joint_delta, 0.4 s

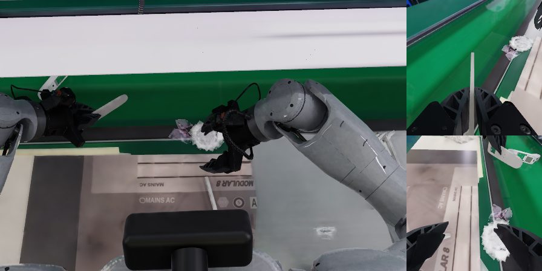R joints -61 -45 44 -104 12 31 59, 362 -33 75, 1 66 -75, 100 -3 -1, 78. L joints 82 -43 -77 -95 -11 32 -55, 452 212 70, 40 -58 -71, -82 -57 0, 5. Camera -50 -13 1072, 41 -1 -91, -3 -100 0

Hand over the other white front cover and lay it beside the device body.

R571469472593460509533501 L401386501661531552626495
